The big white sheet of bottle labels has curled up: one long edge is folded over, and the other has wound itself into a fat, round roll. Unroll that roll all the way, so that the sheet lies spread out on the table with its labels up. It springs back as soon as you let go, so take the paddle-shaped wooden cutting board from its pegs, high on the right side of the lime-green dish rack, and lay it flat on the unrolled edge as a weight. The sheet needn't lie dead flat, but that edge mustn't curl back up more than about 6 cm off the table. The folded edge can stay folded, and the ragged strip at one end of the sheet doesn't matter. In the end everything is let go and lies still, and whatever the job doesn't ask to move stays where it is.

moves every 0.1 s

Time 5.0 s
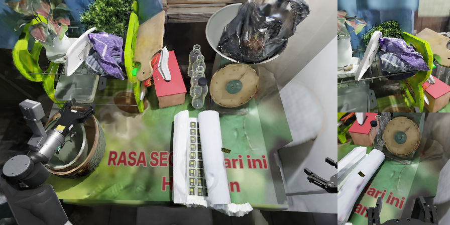C563 R608646280470558575593500537070e594639165 L423646337527527592596499472071e429671211

R499504499 L504502499500501501500
R497507498500501501500 L509504498499502502500
R496510496500501501493e493490487 L512506497499503503494
R496511496500501501493e493486485 L513506496499504504494
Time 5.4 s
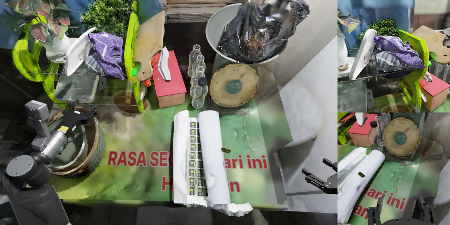C563 R607648279470557577593501536067e592638163 L426647336528529591595502470068e428671209

R496515494498502501495 L514507496499504504500
R495513495 L514507496499504504500
R496509496500501501500 L511505497499503503500
R497509496500501502491e494491491 L511505497499503503492
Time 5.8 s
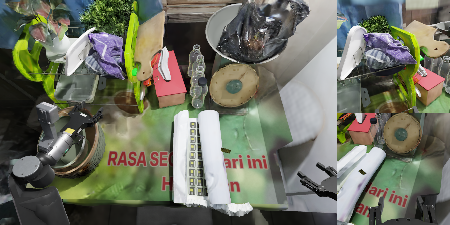C563 R606652278471557577594502534062e588636159 L431650334531531590594506465064e427670207

R496511496500501502491e494489490 L513505496499503503492
R495514494499501501494 L514506496499504503495
R495513495499501501500 L514506496499504504500
R496512496499502501500 L514507496499504504500
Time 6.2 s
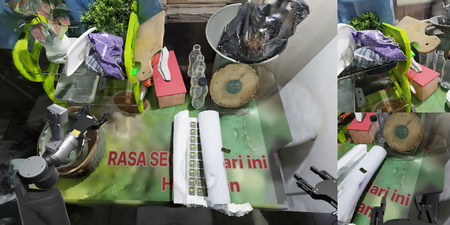C563 R604656276471557577594504533055e585634156 L436652333534534588591510461058e426669205

R496512496500502502500 L515507496499504503500
R495512496 L514507496499503503500
R496512496500501501490e492496494 L514506496499503504492
R496512496500501501491e492495494 L514506496499504504492
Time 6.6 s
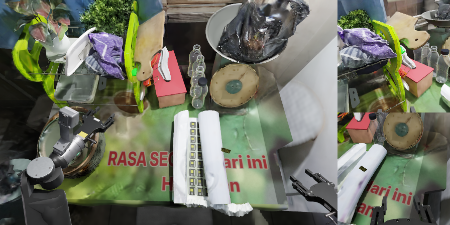C563 R602661275471556578595505531049e581634155 L441655331536537586589514457053e425669203

R495512495499501502494 L514506496499504504495
R495512495 L513507496499504504500
R495512495500502501500 L514506496500504503500
R495512495 L514506496499504503500
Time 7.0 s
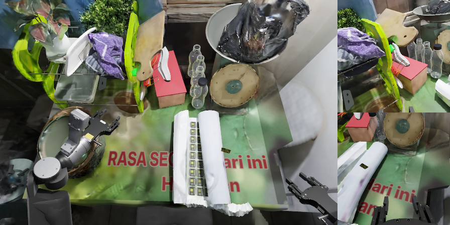C563 R600665273472555578595507530046e577634153 L447657330538539583586518452051e423668201

R495512496500501502500 L514507495499503504500
R497509497 L511505496499503503500
R498509496499502501491 L512505496499503502491
R497510496499502501491 L512506497499503503491
